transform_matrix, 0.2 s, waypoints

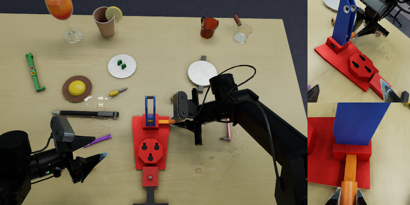R 429 -78 26, 1 79 -61, 100 -2 -1, 16. L 327 133 115, 39 -86 -34, -74 -51 44, 68. Camera 158 -11 746, 42 0 -91, -1 -100 0
right matrix: 0.020 1.000 0.008 0.429 0.613 -0.019 0.789 -0.078 0.789 -0.010 -0.614 0.026; gripper: 0.016
left matrix: 0.553 -0.736 0.391 0.327 -0.075 -0.511 -0.856 0.133 0.830 0.444 -0.338 0.115; gripper: 0.068

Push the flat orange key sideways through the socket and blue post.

right matrix: 0.013 1.000 0.009 0.430 0.605 -0.015 0.796 -0.068 0.796 -0.005 -0.605 0.026; gripper: 0.000
left matrix: 0.554 -0.736 0.389 0.327 -0.077 -0.510 -0.857 0.133 0.829 0.445 -0.339 0.115; gripper: 0.069
